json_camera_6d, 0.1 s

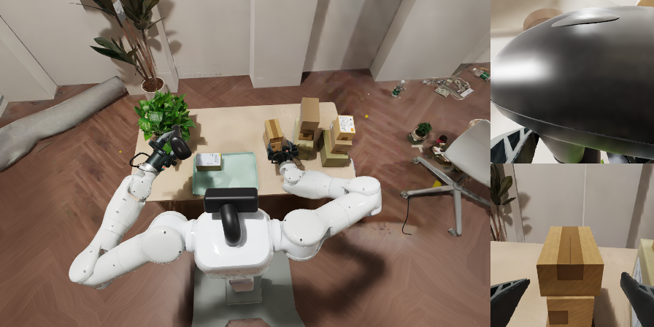R 167 -95 1310, -16 -70 70, 98 -16 7, 81. L -290 -110 1103, 53 -78 33, 47 59 66, 49. Camera 1256, -2 -49 -87
{"right": {"position": [0.167, -0.095, 1.310], "rotation": [-0.057, -0.697, -0.715, 0.985, -0.158, 0.075], "gripper": 0.081}, "left": {"position": [-0.290, -0.110, 1.103], "rotation": [0.707, 0.196, -0.680, 0.468, 0.591, 0.657], "gripper": 0.049}}

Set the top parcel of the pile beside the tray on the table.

{"right": {"position": [0.161, -0.114, 1.329], "rotation": [-0.057, -0.696, -0.716, 0.984, -0.159, 0.076], "gripper": 0.082}, "left": {"position": [-0.290, -0.110, 1.103], "rotation": [0.707, 0.196, -0.679, 0.468, 0.591, 0.657], "gripper": 0.005}}
